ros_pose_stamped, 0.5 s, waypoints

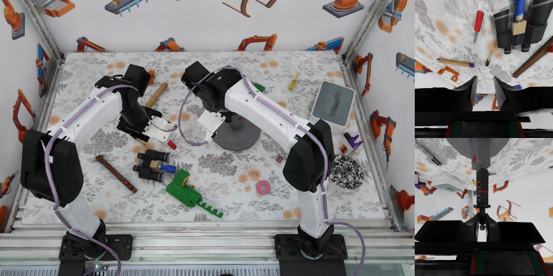R 396 -108 224, 55 -35 -76, 61 79 8, 14. L 345 208 118, 15 -13 -98, -88 43 -19, 42. Camera -177 -3 948, 50 -1 -87, 0 -100 1
right_pose: {position: {x: 0.3960, y: -0.1081, z: 0.2244}, orientation: {x: 0.315, y: 0.884, z: -0.076, w: 0.337}}
right_gripper: {position: 0.0142}
left_pose: {position: {x: 0.3453, y: 0.2080, z: 0.1179}, orientation: {x: -0.525, y: 0.845, z: -0.095, w: 0.031}}
left_gripper: {position: 0.0416}

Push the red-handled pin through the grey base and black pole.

right_pose: {position: {x: 0.4030, y: -0.1070, z: 0.2237}, orientation: {x: 0.285, y: 0.881, z: -0.112, w: 0.362}}
right_gripper: {position: 0.0000}
left_pose: {position: {x: 0.3358, y: 0.1425, z: 0.0950}, orientation: {x: -0.379, y: 0.924, z: -0.023, w: -0.047}}
left_gripper: {position: 0.0412}
